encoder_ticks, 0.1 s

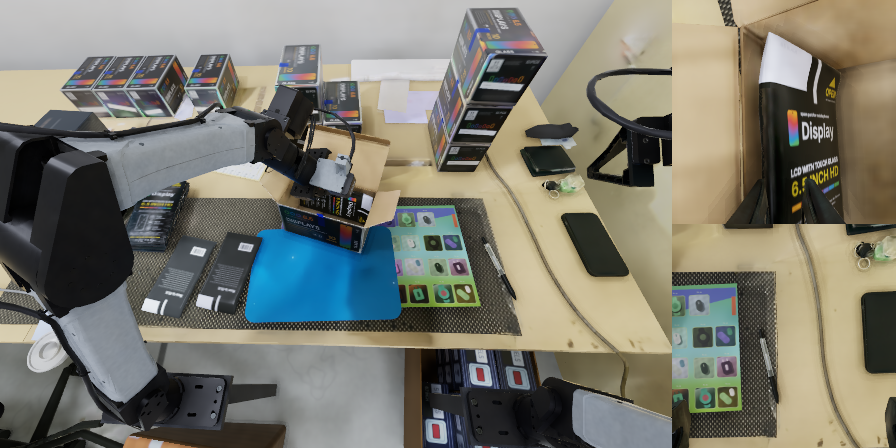R joints -13 78 98 -84 -6 -12, 274 -354 303, 45 0 -89, 1 -100 0, 98. L joints -26 117 89 -37 28 82, 399 27 93, 14 -59 -80, -88 30 -38, 19. Camera 35 -4 563, 51 5 -86, 4 -100 -3
1901,2930,3162,1090,1979,1907,98,1751,3383,3066,1633,2364,2984,19

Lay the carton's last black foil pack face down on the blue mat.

1901,2930,3162,1090,1979,1907,98,1765,3366,3045,1618,2359,2992,19
